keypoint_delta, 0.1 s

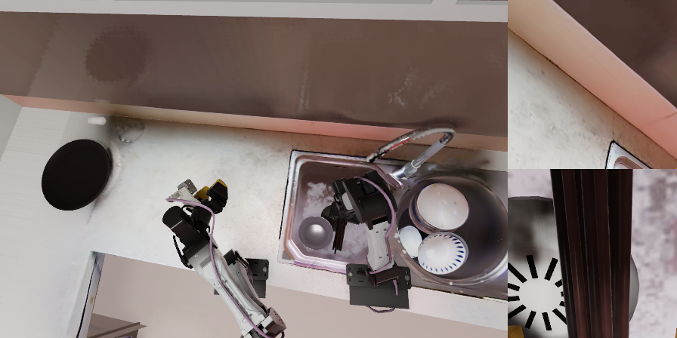R 156 1322 214, 0 100 -2, 97 0 -26, 60. L -271 909 246, 17 38 91, 77 -63 12, 68. Camera 1373, -15 94 31, 99 16 0

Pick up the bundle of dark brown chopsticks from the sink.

R500521497494499503503500502 L500500500497502499503497501
